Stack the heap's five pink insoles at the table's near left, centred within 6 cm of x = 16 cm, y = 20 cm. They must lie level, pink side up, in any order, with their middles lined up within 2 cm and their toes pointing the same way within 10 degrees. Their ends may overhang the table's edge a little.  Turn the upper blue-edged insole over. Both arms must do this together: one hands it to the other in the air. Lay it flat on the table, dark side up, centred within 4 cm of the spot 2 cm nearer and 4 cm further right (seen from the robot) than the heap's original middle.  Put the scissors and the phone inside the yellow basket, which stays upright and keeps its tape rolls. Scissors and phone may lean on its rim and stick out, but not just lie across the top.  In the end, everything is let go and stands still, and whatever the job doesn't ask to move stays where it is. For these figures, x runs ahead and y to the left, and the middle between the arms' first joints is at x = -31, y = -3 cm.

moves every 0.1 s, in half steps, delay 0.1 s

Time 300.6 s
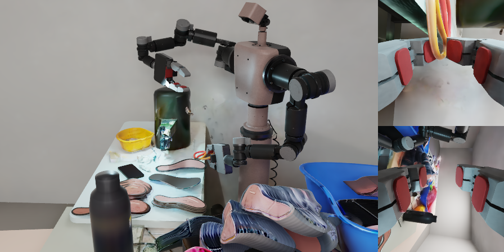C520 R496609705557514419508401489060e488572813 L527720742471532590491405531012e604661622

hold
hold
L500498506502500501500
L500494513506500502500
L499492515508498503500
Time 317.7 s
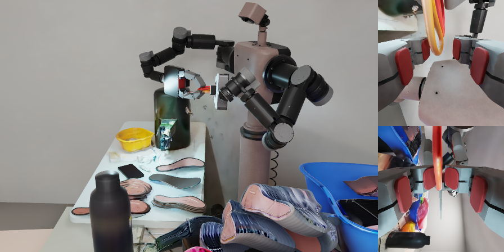C520 R516613688567500425500400500011e485582800 L534612687500521598509403521047e581622570

L498482425500498500506
L497484439
L497490461
L499496478
L498498495499500502507
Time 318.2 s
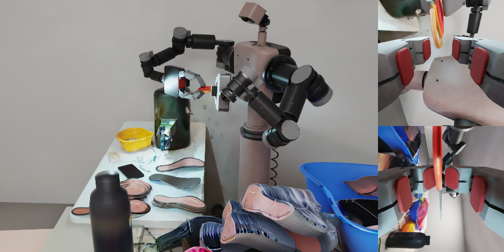C520 R516613688567500425500400500011e485582800 L533609673499521598508403521049e584618566

hold
hold
hold
L500500500500500500505
hold
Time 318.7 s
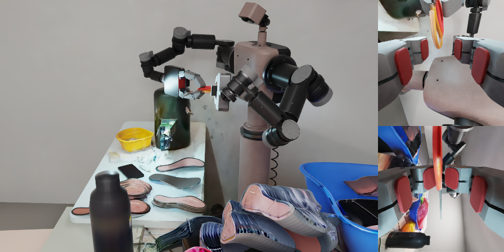C520 R516613688567500425500400500011e485582800 L533609672499521598509403521051e584618565

hold
L500500500500500500505
L500500500500500500505
hold
hold
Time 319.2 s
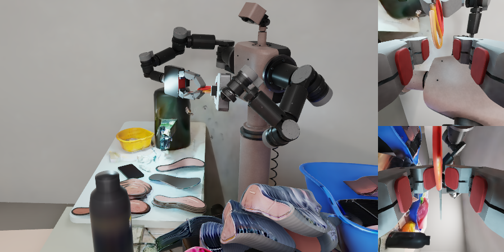C520 R516613688567500425500400500011e485582800 L533609672499521598509403521046e584618565

L500500500500500500506
hold
hold
hold
L500500500500500500506
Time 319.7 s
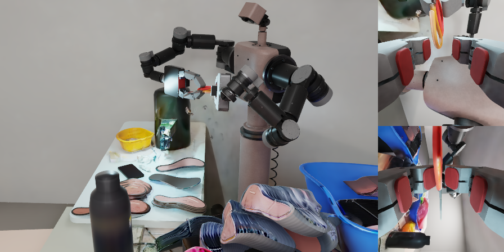C520 R516613688567500425500400500011e485582800 L533609672499521598509403521052e584618565

hold
hold
hold
L500500500500500500508
hold
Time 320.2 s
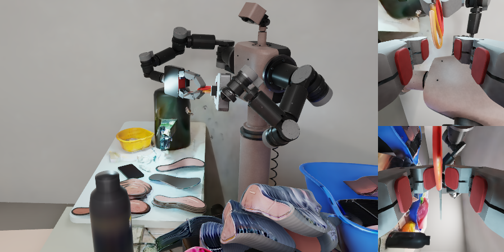C520 R516613688567500425500400500011e485582800 L533609672499521598509403521052e584618565

hold
hold
L500500500500500500506
hold
hold
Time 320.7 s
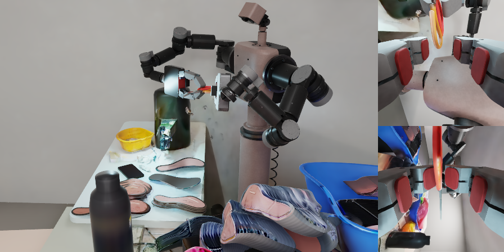C520 R516613688567500425500400500011e485582800 L533609672499521598509403521046e584618565

hold
L500500500500500500505
hold
hold
L502500501500500500505
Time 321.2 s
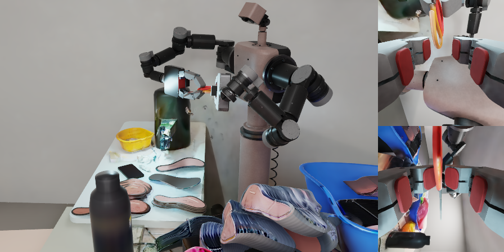C520 R516613688567500425500400500011e485582800 L533609672499521598509403521048e584618565

L502500501500500500506
hold
hold
L500500500500500500506
hold
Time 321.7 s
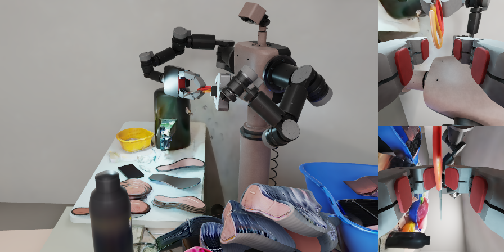C520 R516613688567500425500400500011e485582800 L533609672499521598509403521053e584618565

hold
hold
L500500500500500500507
hold
hold
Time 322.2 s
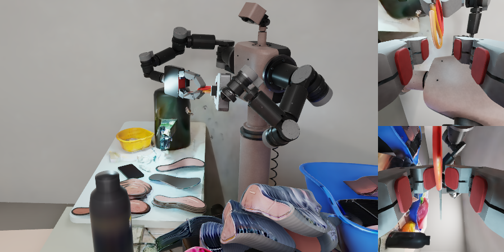C520 R516613688567500425500400500011e485582800 L533609672499521598509403521048e584618565

hold
L500500500500500500506
hold
hold
L500500500500500500505
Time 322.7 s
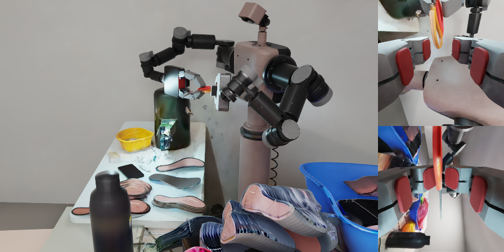C520 R516613688567500425500400500011e485582800 L533609672499521598509403521049e584618565

L500500500500500500505
hold
hold
L500500500500500500507
hold
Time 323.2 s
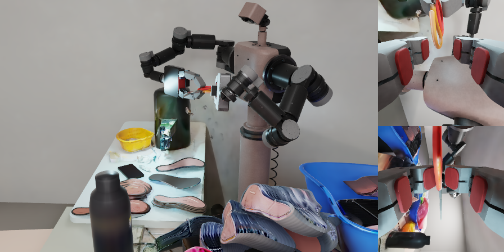C520 R516613688567500425500400500011e485582800 L533609672499521598509403521053e584618565

hold
hold
L500500500500500500506
hold
hold
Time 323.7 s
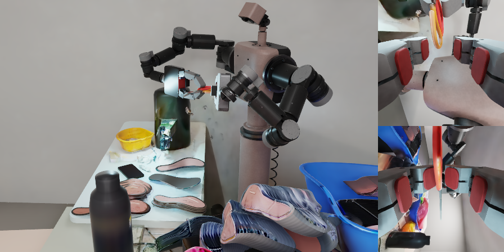C520 R516613688567500425500400500011e486580802 L533609672499521598509403521047e584618565

R485500507505504504500
R469502514508508507500 L498500499500500500507
R445502527517514512500
R428502535524520517500
R419502541525522520500
